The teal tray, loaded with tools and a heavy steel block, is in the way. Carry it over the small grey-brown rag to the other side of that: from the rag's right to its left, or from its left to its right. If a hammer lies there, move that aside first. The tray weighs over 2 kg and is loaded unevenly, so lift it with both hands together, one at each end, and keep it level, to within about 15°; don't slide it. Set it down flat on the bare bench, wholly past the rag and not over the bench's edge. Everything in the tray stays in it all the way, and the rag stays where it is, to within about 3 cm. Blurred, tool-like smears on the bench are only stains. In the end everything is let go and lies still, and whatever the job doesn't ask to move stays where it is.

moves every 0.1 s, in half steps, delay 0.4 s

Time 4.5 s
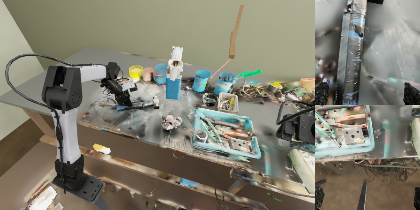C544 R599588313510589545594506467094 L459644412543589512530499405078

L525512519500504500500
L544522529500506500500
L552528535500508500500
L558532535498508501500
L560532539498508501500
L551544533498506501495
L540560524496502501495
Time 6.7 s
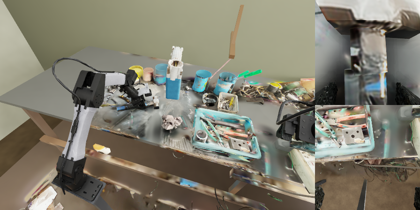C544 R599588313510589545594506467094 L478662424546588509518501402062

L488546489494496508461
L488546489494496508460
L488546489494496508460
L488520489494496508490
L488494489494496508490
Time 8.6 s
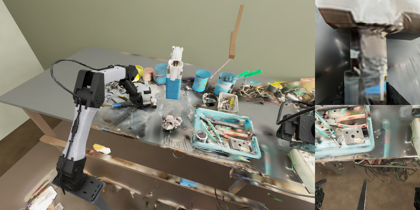C544 R599588313510589545594506467094 L474656420536593500520492402040

L516424516516500484490
L510436509513500489490
L508444510512500492490
L505456509511500494490
L503474508507500496490
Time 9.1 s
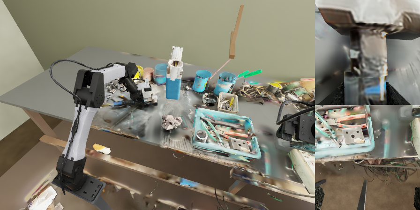C544 R599588313510589545594506467094 L476652422539592502521493402040

L502494506
L499506504
L499510504
L499510504
L484510508
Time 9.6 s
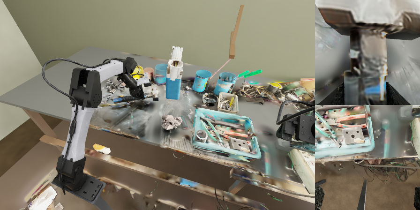C544 R599588313510589545594506467094 L477643422544590507520497402040

L467510509501496502490
L446510510501494502490
L426512513501490502490
L408512510501490502490
L401508506501490502490
L429504503
L433500502503496501490
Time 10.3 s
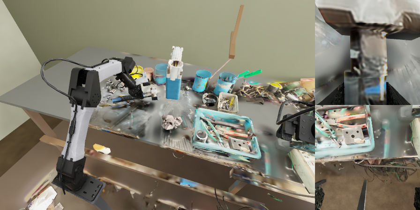C544 R599588313510589545594506467094 L474643423544590508523497403040

L432502500502498499490
L434506493500498500490
L423510492500496500490
L411512494498494501490
L406512496498494501490
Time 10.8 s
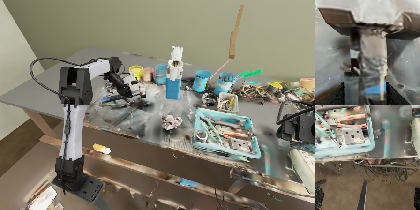C544 R599588313510589545594506467094 L457644427542590512532498405040

L406510496498494501490
L409510493496494499490
L412510490496496499490
L416512489493496498490
L416512491493496498490
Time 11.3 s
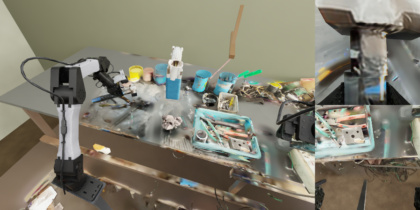C544 R599588313510589545594506467094 L441643429541590517538500408040

L415512493492496496490
L416520495490494497490
L415536493488494496490
L416554491484494495490
L418574488478494493490
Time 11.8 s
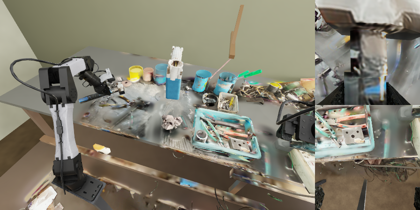C544 R599588313510589545594506467094 L422641431539589523546503411040

L419586485477490493490
L431584483477492493490
L441596482478496493490
L449604486480500492490
L468600486482504491490
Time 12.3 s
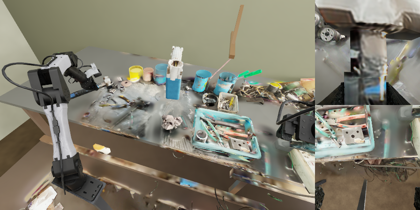C544 R599588313510589545594506467094 L403636435536588531553508416040

L482608483482504491490
L492608484484506491490
L499604485487506492490
L503608484485506493490
L506614479482504491490
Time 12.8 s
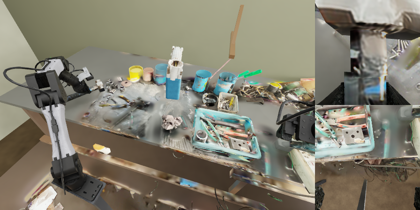C544 R599588313510589545594506467094 L391643435534589530558505419040

L506614475480504490490
L505612473480504490490
L505604473482504489490
L505600473482502491490
L505600473482502491490
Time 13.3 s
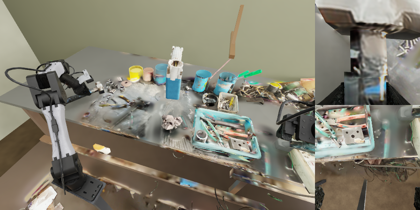C544 R599588313510589545594506467094 L389648436534589531557507418040

L505600473482502491490
L505592473482502491490
L505590473482502491490
L507588470482502489490
L506588468480502490490
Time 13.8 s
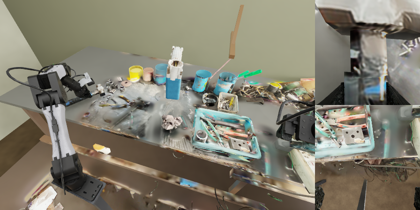C544 R599588313510589545594506467094 L389652436534589531557507418040

L508586468480502490490
L508586468480502490490
L506580468480502490490
L506560475485502493490
L505530484490502497490
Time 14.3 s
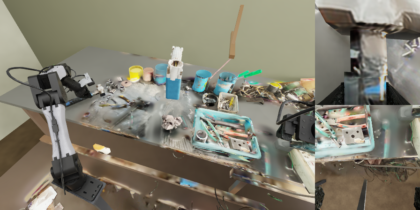C544 R599588313510589545594506467094 L389653437534589532557507418040

L506514485493502498490
L506514487493502498527
L506514487493502498527
L504514488493500498524
L494518487491498505500
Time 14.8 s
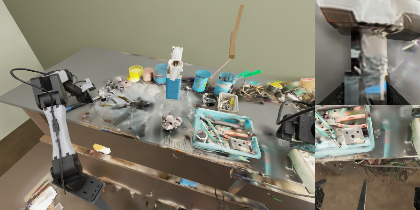C544 R599588313510589545594506467094 L389662435537589527557501418039

L491520486490498508500
L491520486490498508500
R501504504 L491496486490498508500
R503510508503500501500 L494470487492498507500
R506514511 L506440485492496503500
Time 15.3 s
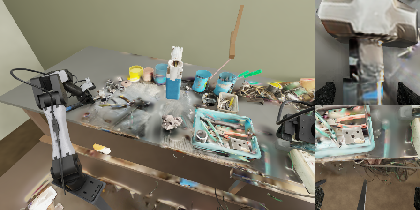C544 R599588313510589545594506467094 L391661435541587528556500417066

R507518514506500500500 L517416488
R506514519508498499500 L525400485498494501500
R508512523511498501494 L540390482502490499500
R508506523513498500494 L557386481506488498500
R508508525515498499500 L573398473503486497500
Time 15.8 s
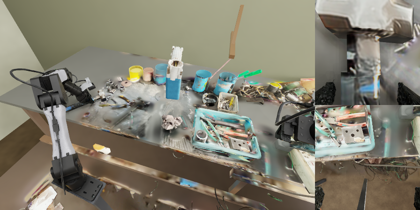C544 R600590314509589544594506467094 L390659433540588525556498417066

R506504519513498500500 L556430485503488497500
R507504521513498500500 L554444492505486496500
R510504522515498499500 L556450491505484496500
R510512524515498499500 L566442484506484494500
R508506518515498499500 L553440495509488497500
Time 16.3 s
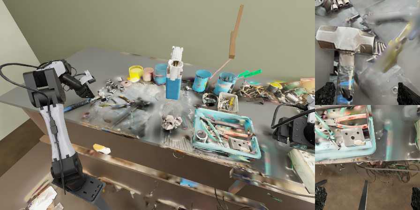C544 R601595317508589545594508468089 L398643428540588525559496420066

R510502522515498499493 L556440498512488498500
R510502524516498499493 L563450491511486496500
R511508526516498499500 L578458480509484495500
R507506521515498499500 L561460492509486497500
R508502523516498499500 L559462499514484497500
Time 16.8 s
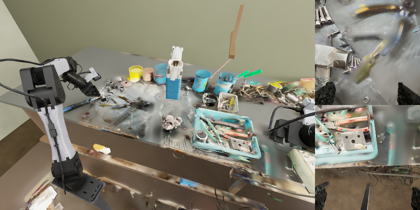C544 R602599319507588548594510468087 L409636423541587527564494423066

R511502526516498499500 L559470499514480497500
R512508528516498499500 L571480486511476496500
R510502522515498499500 L557474500512482498500
R510504524515498499492 L558472503516482497495
R513508525515498499492 L556474504516480497495
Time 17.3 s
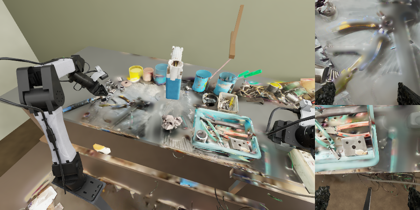C544 R603603322506586551595512470082 L423632417542586529568492427066

R513516527515498501500 L568482489513478495500
R510510524513500502500 L555476500514484497500
R511508526515500501500 L556472504518482496500
R512512530515498501500 L559474505518480496500
R515520531513498502500 L570480493515478495500
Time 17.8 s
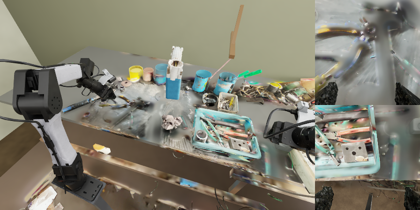C544 R605606325505583555595513471075 L436633411542585532573489432061

R513512525511500502500 L558474503516482497500
R513512527513500502493 L555472507517480494500
R513514527513500502493 L557472506519478494500
R515520531514500504500 L570476495519476494500
R513514525511500502500 L558472501519480494500
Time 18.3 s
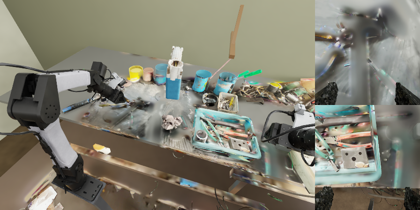C544 R606610328505581559595515472075 L450634404542584534576489435061

R513514527514500504500 L557468506518478492494
R513514527514500504500 L558468508518476492494
R515520531514500504500 L570470501518474492500
R513514525512500504500 L560470503518480492500
R511512526513500502492 L556468504520478489500
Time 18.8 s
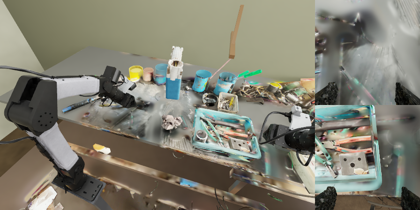C544 R607614331504579561595516474068 L463635399541583537579489439060

R513512527516500503492 L557468506519474487500
R514518529516500503500 L570468501521474487500
R513514525512500504500 L562464502519480487500
R513512525513500502500 L559470505519478487500
R514512529513500502500 L561474505517474488500
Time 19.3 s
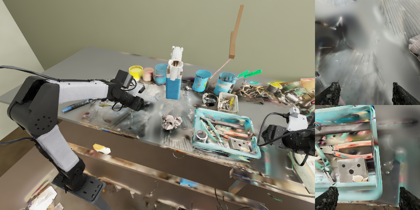C544 R609618334503576564595518475062 L475636394539583541583489445056

R514518529514500504500 L574478500517472488500
R511514526512500504500 L565482503515478488500
R510514524514500504493 L565482511514476487495
R513512525516498503493 L573472515516474484495
R514518529516498503500 L589466512519474483500
